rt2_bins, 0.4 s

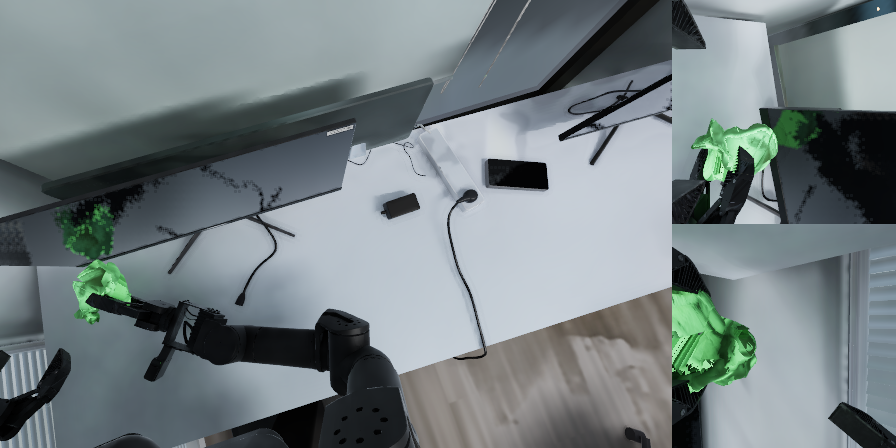R 343 270 119, 57 82 7, -5 -6 100, 65. L 271 336 197, 80 -21 -56, -25 -97 1, 108. Camera 198 -231 871, 20 -7 -98, -28 -96 1

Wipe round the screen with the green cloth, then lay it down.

0 128 128 128 128 128 128 196 128 128 128 128 128 128 0
